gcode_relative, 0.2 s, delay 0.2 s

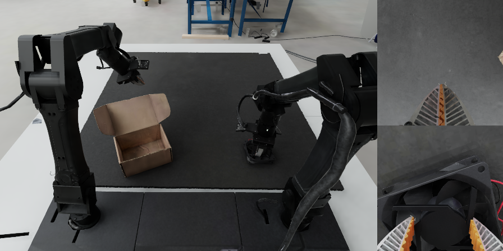R 254 -248 41, -1 -1 -100, 96 -29 0, 48. L 465 194 180, 28 -46 -84, -94 5 -34, 0. Camera -214 -10 626, 70 2 -71, 2 -100 -1

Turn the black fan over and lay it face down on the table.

T1 G91 G1 X0.0 Y0.3 Z0.0 A0.0 B0.0 C0.0 S3.7
T2 G91 G1 X-7.7 Y12.4 Z-11.0 A-1.3 B4.1 C-1.5 S0.0
